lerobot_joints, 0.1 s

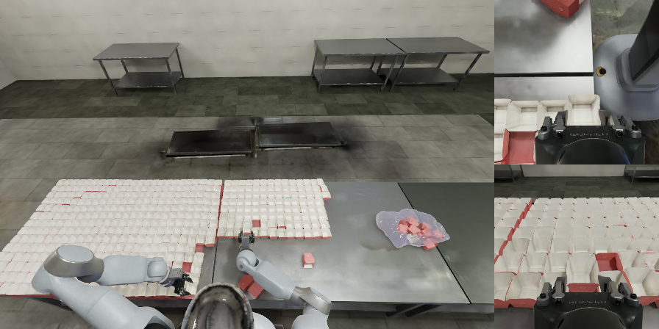R joints -41 72 -31 93 61 -20 62, 579 -21 82, 82 0 -57, 0 -100 0, 51. L joints 115 33 -24 -122 -45 6 17, 257 262 82, 0 -34 -94, -100 0 0, 51. Camera -47 -65 1322, 70 3 -72, 2 -100 -2
{"right_j1.pos": -40.8, "right_j2.pos": 72.2, "right_j3.pos": -31.4, "right_j4.pos": 92.6, "right_j5.pos": 61.3, "right_j6.pos": -19.6, "right_j7.pos": 61.9, "right_grip.pos": 50, "left_j1.pos": 115.3, "left_j2.pos": 32.9, "left_j3.pos": -24.4, "left_j4.pos": -121.6, "left_j5.pos": -44.8, "left_j6.pos": 6.2, "left_j7.pos": 17.4, "left_grip.pos": 50}

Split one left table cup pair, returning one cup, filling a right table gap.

{"right_j1.pos": -41.2, "right_j2.pos": 72.4, "right_j3.pos": -32.4, "right_j4.pos": 89.8, "right_j5.pos": 60.2, "right_j6.pos": -17.6, "right_j7.pos": 60.1, "right_grip.pos": 49, "left_j1.pos": 120.9, "left_j2.pos": 32.6, "left_j3.pos": -27.4, "left_j4.pos": -119.7, "left_j5.pos": -44.2, "left_j6.pos": 6.3, "left_j7.pos": 15.7, "left_grip.pos": 47}
